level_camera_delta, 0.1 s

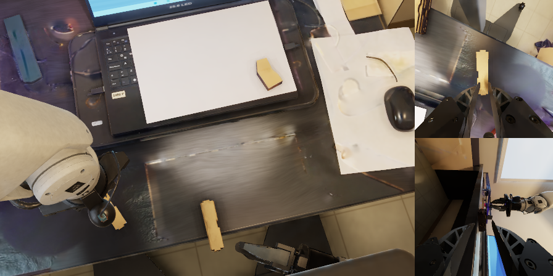R 61 804 62, -95 0 31, 0 -100 0, 40. L -185 757 147, 0 100 1, -81 0 -58, 20. Camera 817, 0 95 32, 100 0 0

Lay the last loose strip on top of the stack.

R500500500500500500501 L508498500500502500494
